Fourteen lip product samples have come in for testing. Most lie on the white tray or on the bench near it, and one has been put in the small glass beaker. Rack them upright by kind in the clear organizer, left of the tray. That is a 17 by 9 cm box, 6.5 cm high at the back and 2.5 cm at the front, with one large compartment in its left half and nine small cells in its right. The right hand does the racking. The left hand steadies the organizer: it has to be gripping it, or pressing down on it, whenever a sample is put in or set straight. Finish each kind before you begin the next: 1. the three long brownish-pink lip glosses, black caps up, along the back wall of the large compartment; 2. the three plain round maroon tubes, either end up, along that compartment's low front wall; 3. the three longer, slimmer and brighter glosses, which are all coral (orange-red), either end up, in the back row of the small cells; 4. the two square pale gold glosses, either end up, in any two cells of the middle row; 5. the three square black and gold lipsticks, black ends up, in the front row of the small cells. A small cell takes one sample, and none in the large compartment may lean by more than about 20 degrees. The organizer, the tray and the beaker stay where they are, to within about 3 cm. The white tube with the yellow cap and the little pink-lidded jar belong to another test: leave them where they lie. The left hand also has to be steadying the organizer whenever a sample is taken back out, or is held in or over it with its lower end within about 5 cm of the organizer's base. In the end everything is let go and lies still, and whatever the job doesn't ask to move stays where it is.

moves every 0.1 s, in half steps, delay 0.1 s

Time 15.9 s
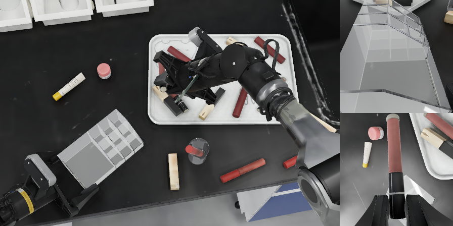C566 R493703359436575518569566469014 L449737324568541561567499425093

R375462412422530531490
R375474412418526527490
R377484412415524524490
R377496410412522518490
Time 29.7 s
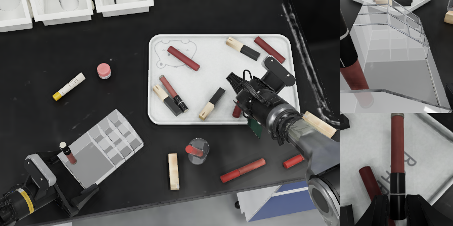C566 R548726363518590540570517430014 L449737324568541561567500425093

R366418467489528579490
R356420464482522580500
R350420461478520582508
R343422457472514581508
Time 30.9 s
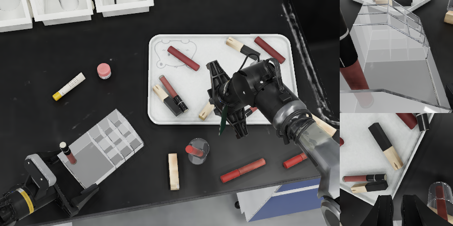C566 R523710352480595525540531414006 L449737324568541561567500425093

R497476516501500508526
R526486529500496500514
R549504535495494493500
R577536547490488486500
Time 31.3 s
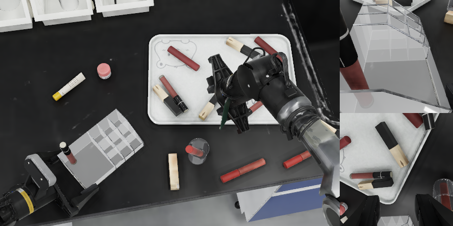C566 R525707355478594525539532414032 L449737324568541561567500425093

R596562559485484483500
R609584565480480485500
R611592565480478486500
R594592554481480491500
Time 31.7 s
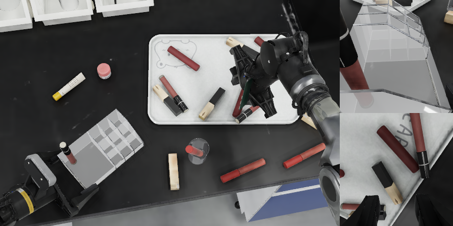C566 R541716364485597517548522415032 L449737324568541561567500425093

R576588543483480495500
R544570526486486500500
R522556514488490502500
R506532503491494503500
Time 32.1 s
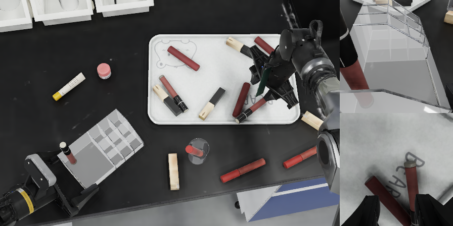C566 R553729372488599507556513419032 L449737324568541561567500425093

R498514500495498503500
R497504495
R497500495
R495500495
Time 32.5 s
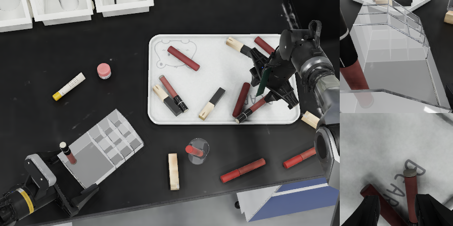C566 R554732372488599506558512419032 L449737324568541561567500425093

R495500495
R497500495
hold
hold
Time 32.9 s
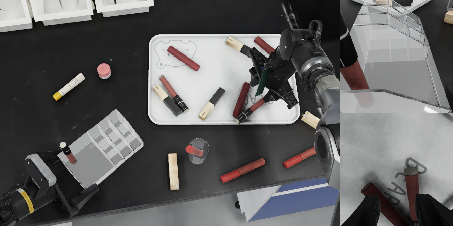C566 R553732372486599505557512419032 L449737324568541561567500425093

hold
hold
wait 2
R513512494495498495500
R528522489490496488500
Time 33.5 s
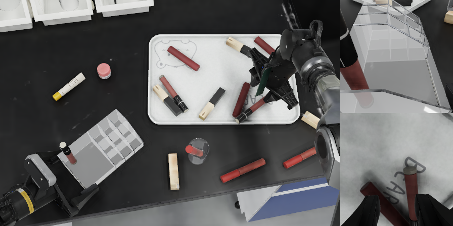C566 R554732372486599505557512419032 L449737324568541561567500425093

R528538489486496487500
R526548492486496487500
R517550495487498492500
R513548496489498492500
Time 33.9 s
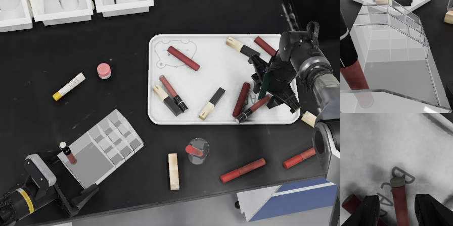C566 R556738370490599497559504419032 L449737324568541561567500425093

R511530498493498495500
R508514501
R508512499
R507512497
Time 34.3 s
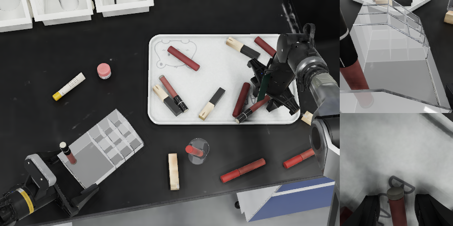C566 R557741370491599495559501419032 L449737324568541561567500425093

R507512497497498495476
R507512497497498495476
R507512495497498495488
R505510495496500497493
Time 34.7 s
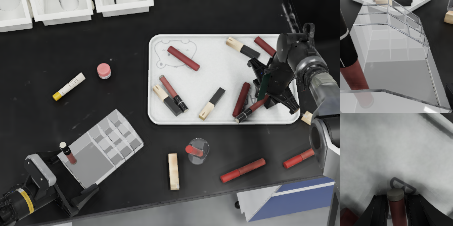C566 R557741370491600495559501419016 L449737324568541561567500425093

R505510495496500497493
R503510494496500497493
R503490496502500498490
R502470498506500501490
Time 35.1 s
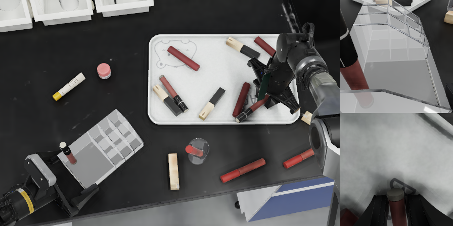C566 R557741370492600495560501420016 L449737324568541561567500425093

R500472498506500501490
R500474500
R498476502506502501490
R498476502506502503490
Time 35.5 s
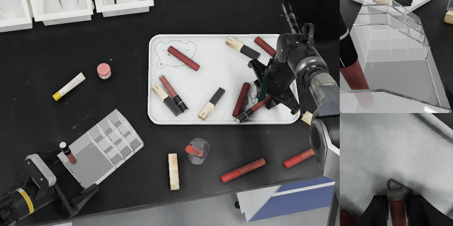C566 R558741370493600495560500420015 L449737324568541561567500425093

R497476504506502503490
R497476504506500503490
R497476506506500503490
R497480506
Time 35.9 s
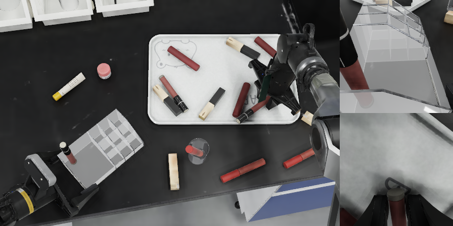C566 R558740369493600495560500420015 L449737324568541561567500425093

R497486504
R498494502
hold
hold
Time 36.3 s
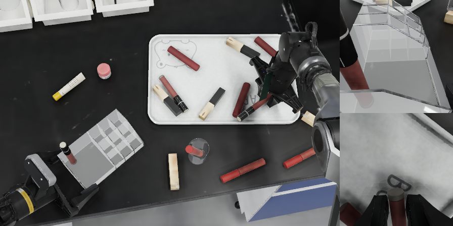C566 R558738370493600497560502420015 L449737324568541561567500425093

hold
R501498504502494500490
R505496507502488498490
R510492524507470495490
R513486541511456494490
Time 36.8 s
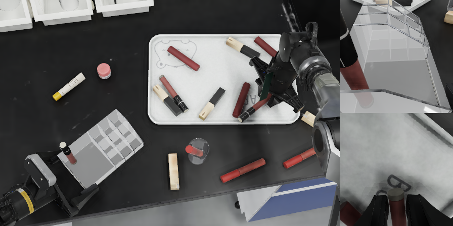C566 R558738370492600497563502423015 L449737324568541561567500425093

R519490558516440490490
R526500565514432486490
R525512559513436486490
R522516552509442485490
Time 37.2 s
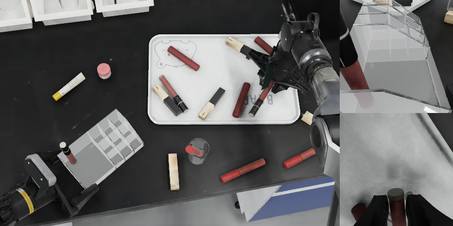C566 R560736378495600503584506447015 L449737324568541561567500425093

R516520537506460489490
R512520526501474492490
R508520513499488494490
R505520505497494495490
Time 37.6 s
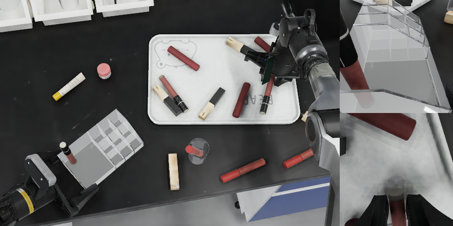C566 R562739383498600503594503466015 L449737324568541561567500425093

R505514505
R503506507
R503502509
R505500509
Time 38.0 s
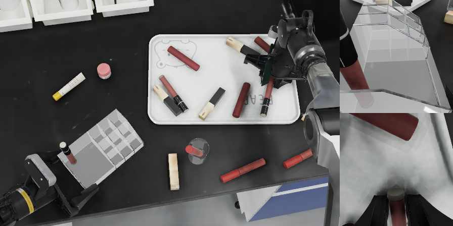C566 R562741382498600501595502467015 L449737324568541561567500425093

R505500509
R503500509
R503500507
R501500504
R499500504
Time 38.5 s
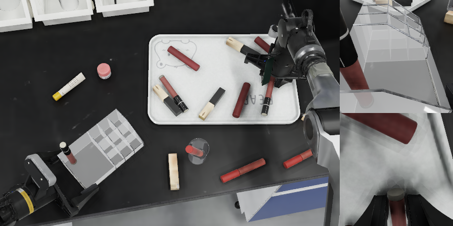C566 R563741383499600501595501468015 L449737324568541561567500425093

R499500504
hold
hold
hold
R498500500502500500514
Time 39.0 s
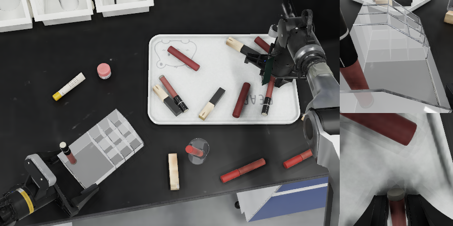C566 R563741383500600502595501468015 L449737324568541561567500425093

R498498500502500500509
R498500500500500500506
hold
hold
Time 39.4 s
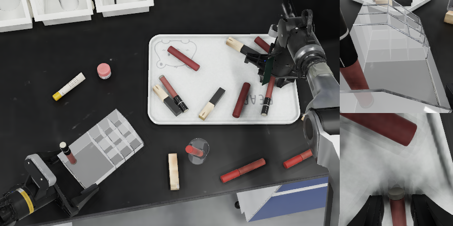C566 R563741383500600502595501468024 L449737324568541561567500425093

hold
R499488494502500498500
R500476490505500495500
R499462482514502486500
R497452479523504482500
R489446468541504474500
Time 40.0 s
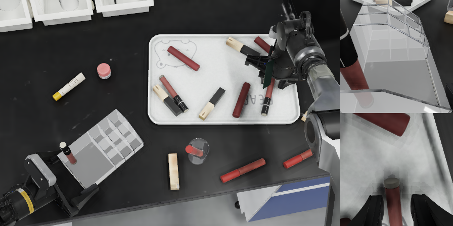C566 R563738380504600505595497468024 L449737324568541561567500425093

R485446457551502472500
R479452446562494480500
R473458443567488489500
R474480451557486501508
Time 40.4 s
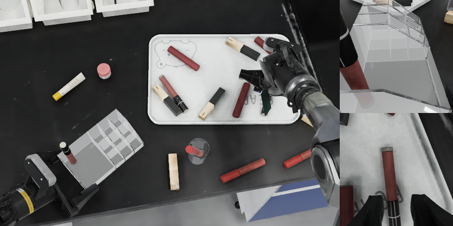C566 R560730370518594531594492468024 L449737324568541561567500425093

R476496461547486510508
R481514479529488511505
R486526489515492509500
R489520502507494505500
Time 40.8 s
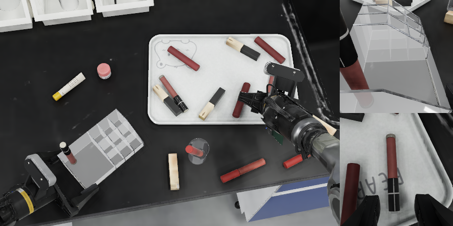C566 R558729362513584552596502472032 L449737324568541561567500425093

R491514505
R493510507
R495508505
R495510505
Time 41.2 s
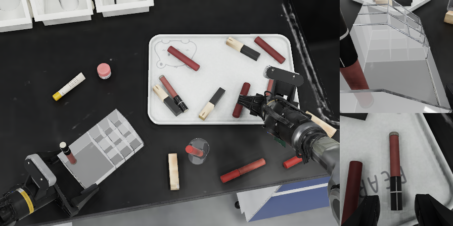C566 R558730362511583555596504473032 L449737324568541561567500425093

R495510505
R497508504
R500510502
R500510500
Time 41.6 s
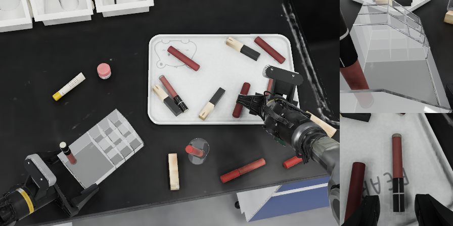C566 R557730363510582556597505474032 L449737324568541561567500425093

R500508500
R500504500
hold
hold
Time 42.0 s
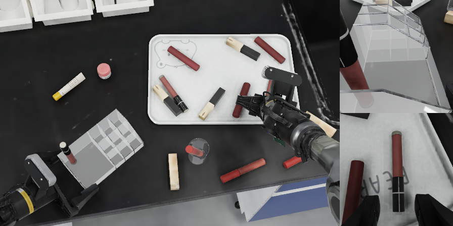C566 R557731363511583555597504475032 L449737324568541561567500425093

hold
R500514500496502497500
R500530498492502497500
R500542500488502496500
R500546502487502494500
R500542500489502494500
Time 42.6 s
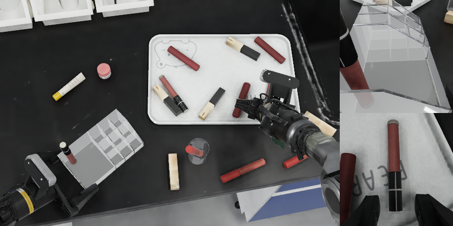C566 R557737362512585551596502474032 L449737324568541561567500425093

R503536496488504496500
R505520497492504497500
R507512495494502497500
R508512491494502497500
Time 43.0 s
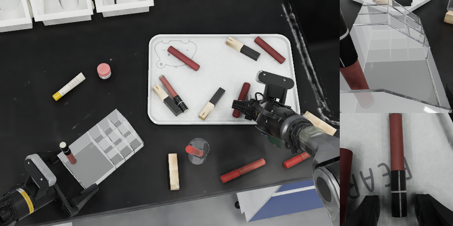C566 R557740363513587548596500473032 L449737324568541561567500425093

R508512491494502497500
R508514491494502497476
R508514491494502497476
R508512489495502495488
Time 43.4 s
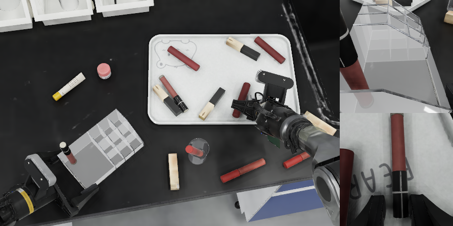C566 R556740363512587548596501474017 L449737324568541561567500425093

R508512489495502495495
R508512489494502497495
R508510491494502497495
R507490495500500498490
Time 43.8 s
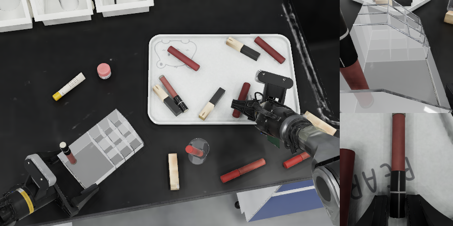C566 R556740363512587548597501474014 L449737324568541561567500425093

R504470499506500499490
R505474497506500499490
R505476497
R500476502506500501490
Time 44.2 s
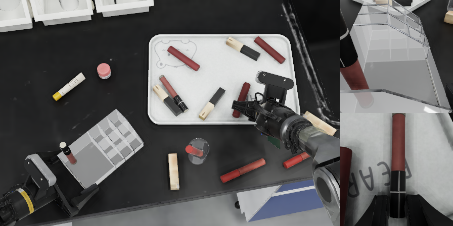C566 R557740362513587548596500473014 L449737324568541561567500425093

R499476504508500503490
R499476506508500503490
R499476506508500503490
R497478508508500503490
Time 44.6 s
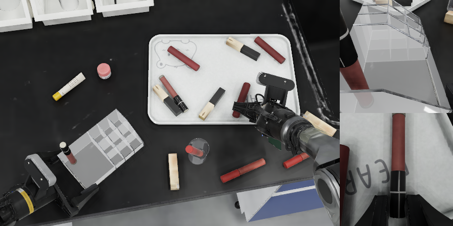C566 R557740361514587547596499473014 L449737324568541561567500425093

R496480510506498503490
R496484510
R497490508
R499494506
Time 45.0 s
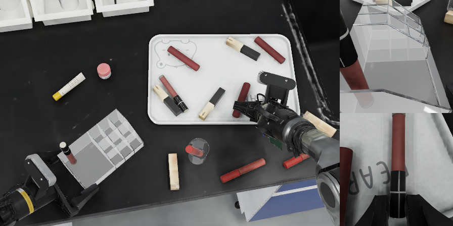C566 R557738362513586549597500474014 L449737324568541561567500425093

R499496506
R499496506
R497496504
R497498504
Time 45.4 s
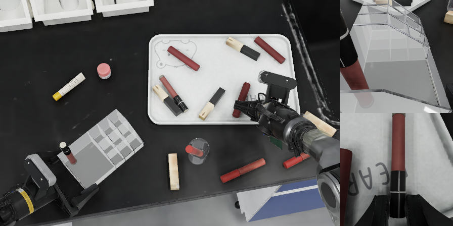C566 R557738362513586549596500474014 L449737324568541561567500425093

hold
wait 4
R496484499
R494468497500500502490
R473448493500504510490
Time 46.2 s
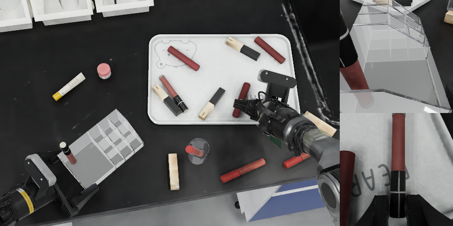C566 R557737363512586549597501474014 L449737324568541561567500425093

R454434486501508518490
R417426478499516532490
R385420471496520546490
R364422463490524557490
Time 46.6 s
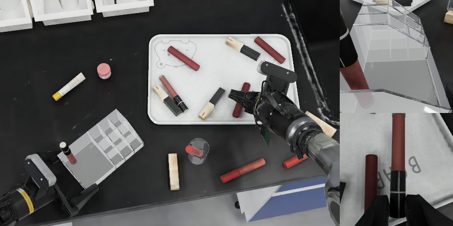C566 R549726361506587549593513466014 L449737324568541561567500425093

R355428457485526562490
R350434452477526565490
R346436452470528568490
R346440450462526569490
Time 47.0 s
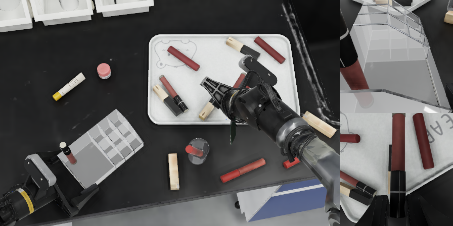C566 R526714354484590542579537450014 L449737324568541561567500425093

R342442449458524568490
R341448447451522565490
R339454445445518564490
R339456443439514561490
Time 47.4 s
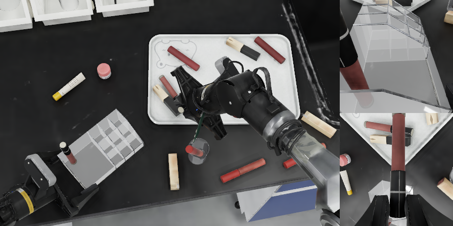C566 R502703347458587526556547431014 L449737324568541561567500425093

R338454440435512560490
R338452438430508557490
R339450434428504557490
R350456436428500553490
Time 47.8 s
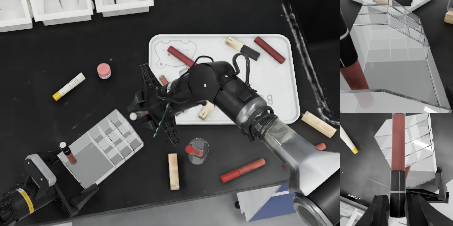C566 R478697339435576502538535414014 L449737324568541561567500425093

R362460438431496549490
R389474447442496541490
R412482455452496534490
R441490466465496525490
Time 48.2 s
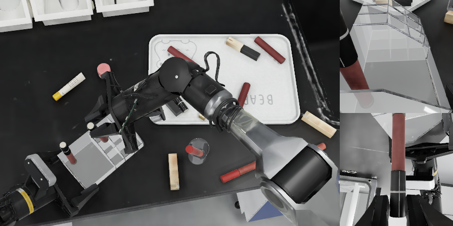C566 R459696333422560481533514407014 L449737324568541561567500425093

R460492473476498520490
R473484477485498518490
R481474479487498516490
R485472481487500514490
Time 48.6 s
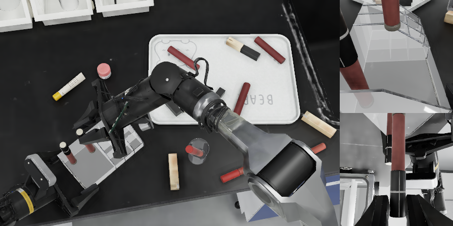C566 R454699331419554476533508406014 L449737324568541561567500425093

R487474484488500512490
R489474484490500512490
R489474484490500511490
R489476484490500511490
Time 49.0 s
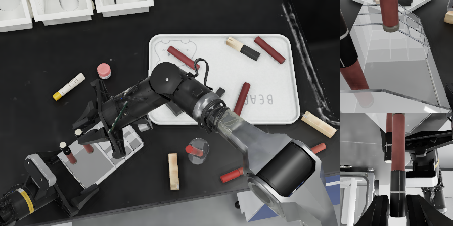C566 R453699331418553476533507406014 L449737324568541561567500425093

R492478488492500509490
R495484491495500505490
R499488496
R501492496
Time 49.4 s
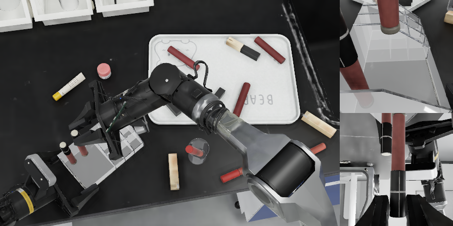C566 R452697330417549474532505405014 L449737324568541561567500425093

R501492496
R501494496
R501494496
hold
hold
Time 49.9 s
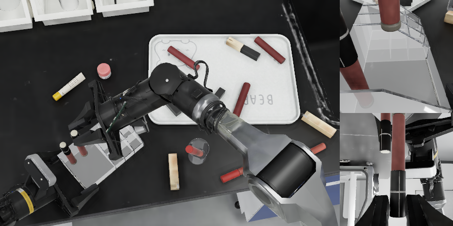C566 R452696329417549474532505406014 L449737324568541561567500425093

hold
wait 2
R495512507502502498490
R488524512507504497490
R487540516505504497490
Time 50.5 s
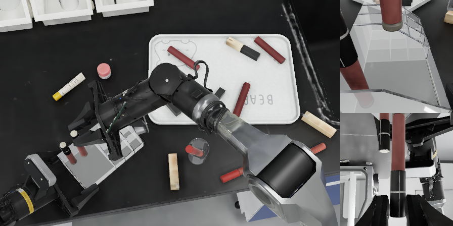C566 R452696329417549474532505406014 L449737324568541561567500425093

R486558520505504497490
R485576530
R482588537
R478580533
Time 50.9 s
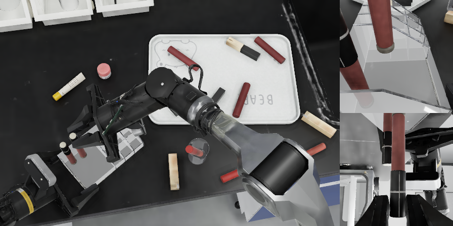C566 R450703330417550474532505406014 L449737324568541561567500425093

R475566528
R479544519
R484532513
R490520511
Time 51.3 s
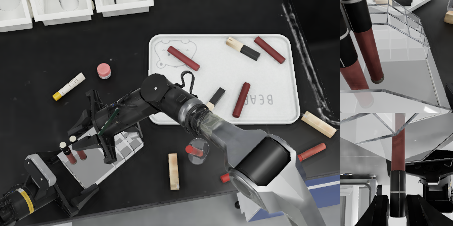C566 R447714333417551475532504405014 L449737324568541561567500425093

R494512509
R496506510
R496504510
R497504508
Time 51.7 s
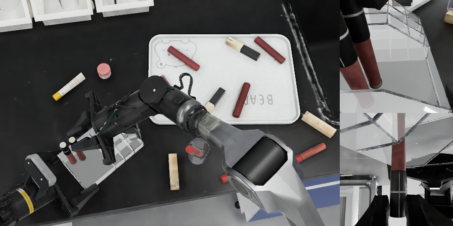C566 R447715333417550475531505405014 L449737324568541561567500425093

R497504508
R499504508
R499504504
hold
hold
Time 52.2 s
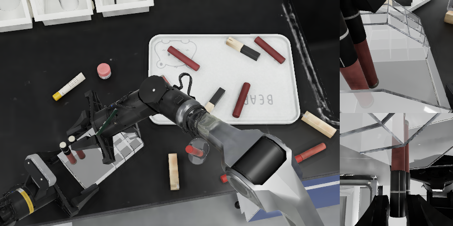C566 R446716334417550476531506405014 L449737324568541561567500425093

hold
hold
R500500500500500500514
R500500500500500500511
R500500500500500500508
